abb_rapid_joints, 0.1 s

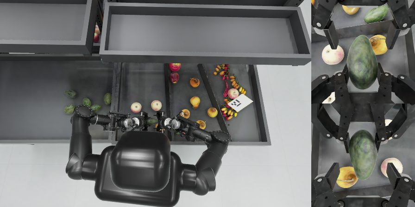R joints 46 -22 10 88 16 -26 -24, 306 -28 193, 17 53 -83, 96 11 27, 83. L joints -62 13 16 -88 -56 24 -9, 306 12 169, 27 -47 -84, -96 -10 -25, 52. Camera 44 -46 1406, 31 2 -95, 11 -99 2
T_ROB_R: MoveAbsJ [45.7,-21.6,10.0,88.3,16.0,-25.7,-23.9], vmax, fine, tool0;
T_ROB_R: g_MoveTo 82.7;
T_ROB_L: MoveAbsJ [-62.3,12.8,16.1,-87.7,-55.6,24.5,-9.4], vmax, fine, tool0;
T_ROB_L: g_MoveTo 52.0;

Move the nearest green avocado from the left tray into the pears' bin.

T_ROB_R: MoveAbsJ [45.3,-18.2,9.3,83.7,15.3,-24.2,-23.4], vmax, fine, tool0;
T_ROB_R: g_MoveTo 79.1;
T_ROB_L: g_MoveTo 11.2;
